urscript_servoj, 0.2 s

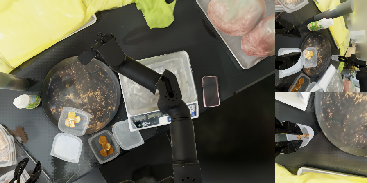R joints -78 -21 80 -56 13 25 73, 642 -163 87, 18 2 -98, 97 18 18, 14. L joints 36 22 57 -154 17 56 -73, 285 331 217, 62 -53 -58, -65 -76 0, 43. Camera 319 -188 1396, 5 -2 -100, -42 -91 0
servoj([-1.3537, -0.3646, 1.3953, -0.9851, 0.2293, 0.4323, 1.2741]) # right
rq_move(220) # right
servoj([0.6244, 0.3869, 1.0032, -2.6817, 0.2929, 0.9728, -1.2672]) # left
rq_move(150) # left

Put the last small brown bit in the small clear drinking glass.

servoj([-1.3376, -0.3433, 1.3981, -0.9378, 0.2294, 0.4087, 1.2494]) # right
rq_move(190) # right
rq_move(149) # left
